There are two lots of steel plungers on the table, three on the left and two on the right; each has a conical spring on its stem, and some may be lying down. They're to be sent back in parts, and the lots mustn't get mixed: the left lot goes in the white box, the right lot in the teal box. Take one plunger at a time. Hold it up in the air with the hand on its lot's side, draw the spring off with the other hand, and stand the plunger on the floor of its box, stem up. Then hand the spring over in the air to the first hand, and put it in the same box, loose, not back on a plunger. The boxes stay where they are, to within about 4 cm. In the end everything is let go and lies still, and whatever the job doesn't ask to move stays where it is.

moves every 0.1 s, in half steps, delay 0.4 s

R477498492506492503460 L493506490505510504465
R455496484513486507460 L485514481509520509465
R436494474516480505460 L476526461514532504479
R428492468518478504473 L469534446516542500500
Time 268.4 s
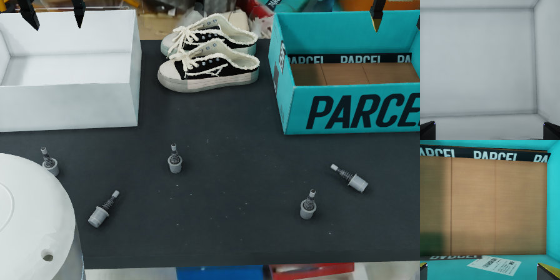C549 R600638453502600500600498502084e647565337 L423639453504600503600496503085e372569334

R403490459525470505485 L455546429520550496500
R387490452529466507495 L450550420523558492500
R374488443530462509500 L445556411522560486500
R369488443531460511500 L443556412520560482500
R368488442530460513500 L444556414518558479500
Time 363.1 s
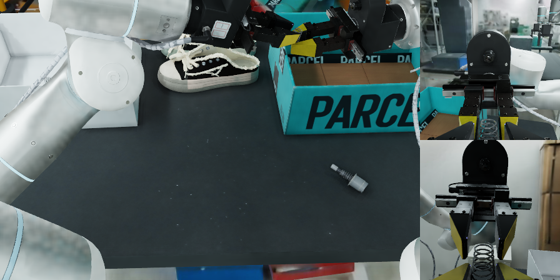C549 R536616409403509477477500597018e642640313 L537610408592534521522500403025e389645330

R565544615510510447490
R565544615510510447490
R565544615507508446490
R564544613507508446490
R564544613507510446490e470404580
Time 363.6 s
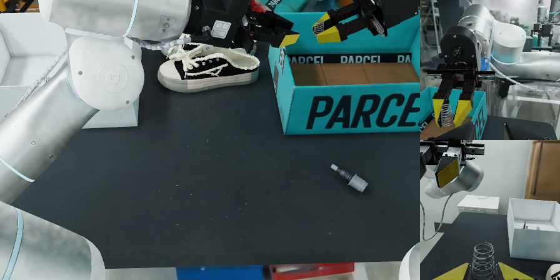C549 R553627433414548486484500599018e648618326 L537610408592534521522500403025e389645330

R562552610506510444490e461412578
R558556607503508444490
R549578590503506442490
R540600574502506437490
R525624541502502440490
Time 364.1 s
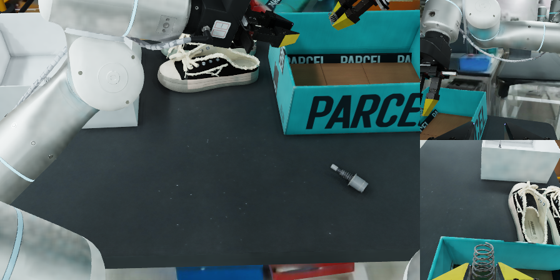C549 R570639460446584496492499600018e645593344 L537610408592534521522500403025e389645330

R510632519499500444490
R504640500498498458490
R503638496497498470490
R507628492497500486490
R507614492497500495490
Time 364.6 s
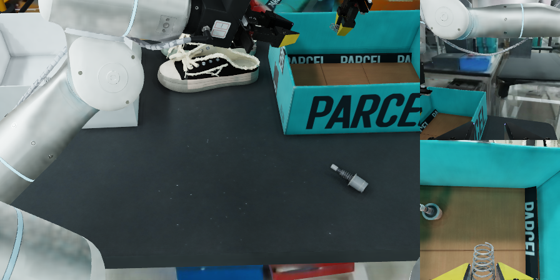C549 R579664477495600501497499600018e632580360 L537610408592534521522500403025e389645330

R509586495
R511564494
R504540498
R504530498
R504516498
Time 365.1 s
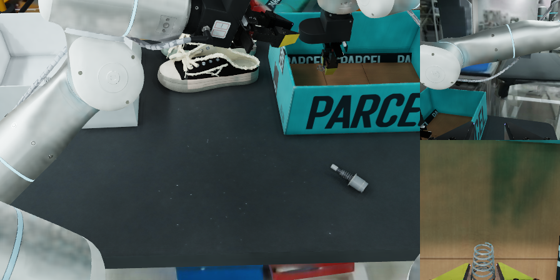C549 R579692477508600501496500600018e625586367 L537610408592534521522500403025e389645330

R504508498
hold
hold
R503502501500500500533
R502502499500500500533
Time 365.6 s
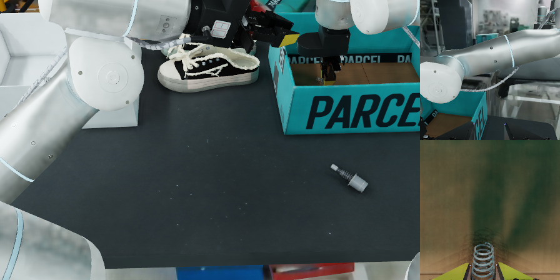C549 R579697476508600500496500600018e624590368 L537610408592534521522500403025e389645330

R502500499500500500526
R500500500500500500507
hold
hold
hold
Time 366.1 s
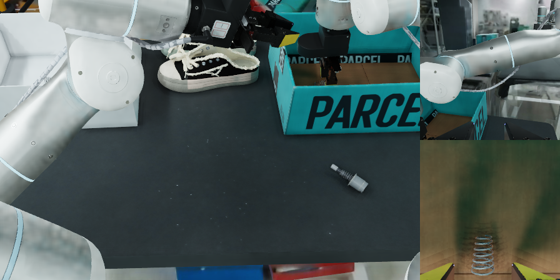C549 R579698476508600500496500600049e624589368 L537610408592534521522500403025e389646329

R500482500 L495502498
R500466500 L488506499
R499432503 L478508498
R496410502 L475510495
R496382505 L466514496
R494366506 L460518494
R494356501 L449522494
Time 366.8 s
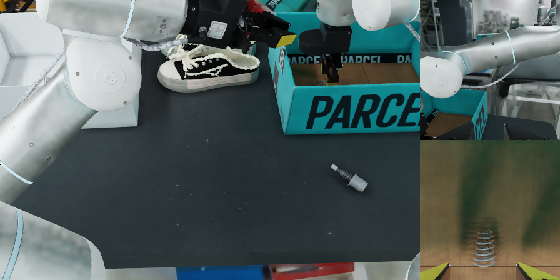C549 R580692476509600499496501600050e625585367 L535611409592534521522500403025e388646327

R493356495504502500500 L444524494
R491378457504512495500 L441526496
R489398422502520492500 L443526495
R489444388499524489500 L449522494
R489478374500526487500 L456518494
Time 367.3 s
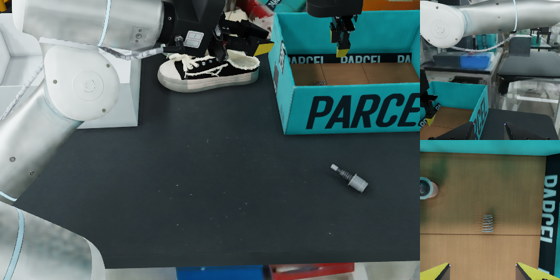C549 R580662475509600499498501600050e628571362 L524615408592534521522500402025e385647316

R491506362497526486500 L466514496
R490516360495526487500 L473512496
R493526361495528487500 L479508495
R495536361492530486500 L484506495
R495546361491530487500 L492502498
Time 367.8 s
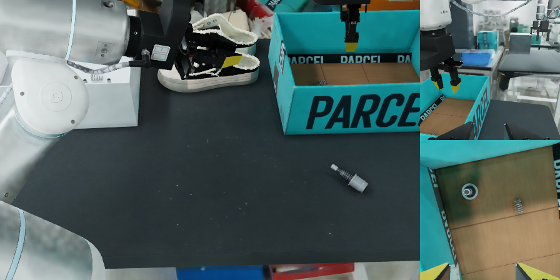C549 R578650449518598496525499597050e635558351 L512620407592534521522500403025e382648304

R496554368491528487500
R497568377490526490500
R497580386490526490500
R497588420492518493500
R499590453494506497500
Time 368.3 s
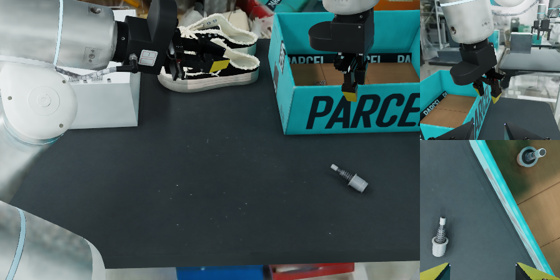C549 R577659417526595485553499585050e640555343 L509622407592534521523499403025e381648300

R499570478
R502550487
R501524497
R502508499
hold
